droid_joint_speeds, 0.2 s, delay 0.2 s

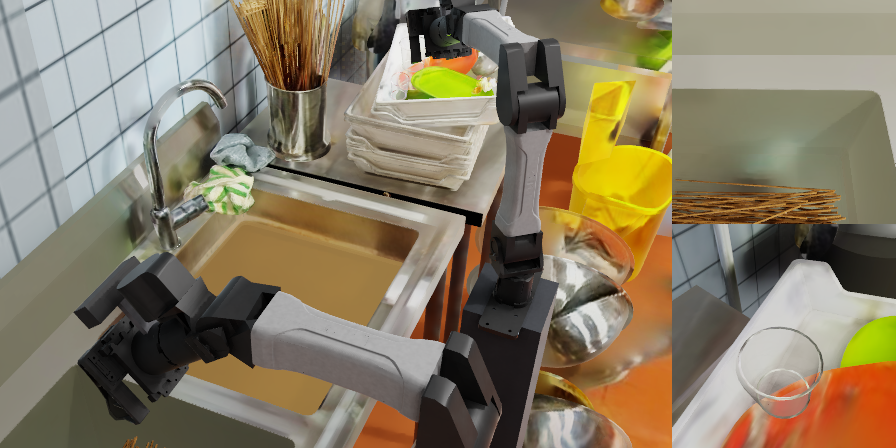R joints -51 97 89 -23 0 0, 307 -683 500, 54 -67 -52, -78 -63 0, 74. L joints 1 71 73 -41 0 0, 338 311 497, 76 1 -65, 2 -100 0, 72. Camera -166 816 1287, 33 -71 -62, -91 -42 0

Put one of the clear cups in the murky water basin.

[-0.01, 0.40, 0.28, 0.17, 0.00, 0.00, 0.00, 0.00, 0.00, 0.00, 0.00, 0.00, 0.00, 0.01]
